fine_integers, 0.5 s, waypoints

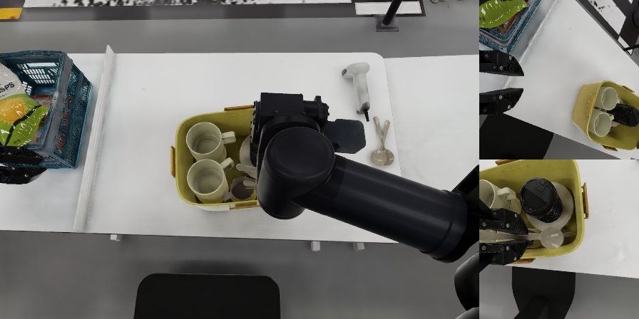R 348 -234 215, 0 9 -100, -100 3 1, 8. L 361 265 241, 23 -46 -86, -90 -44 0, 21. Camera 141 -202 845, 35 5 -94, -1 -100 -5
34830,-23416,21465,-21452,22087,1044,751,36140,26509,24141,23661,-14751,6525,2065

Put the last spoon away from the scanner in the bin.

35110,-23648,21775,-21394,22117,958,0,36123,29510,24177,24064,-14384,6453,2130
